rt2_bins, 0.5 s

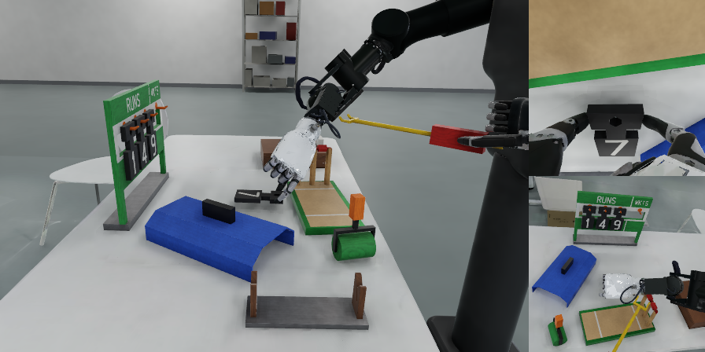R 476 34 31, 44 1 -90, -2 100 0, 46, tips 0 95 197, -1 170 206, -11 117 143, -31 122 144, -48 130 145. L 152 120 192, 75 -51 -43, -60 -80 -9, 20, tips 26 108 197, 28 159 206, 31 119 145, 49 121 142, 66 128 140. Camera 427 808 370, 10 -93 -36, -99 -11 1

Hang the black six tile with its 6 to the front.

0 133 134 185 144 166 108 255 128 128 128 128 128 128 128 128 128 128 128 128 128 128 128 128 128 128 128 128 128 255 128 128 128 128 128 128 128 128 128 128 128 128 128 128 128
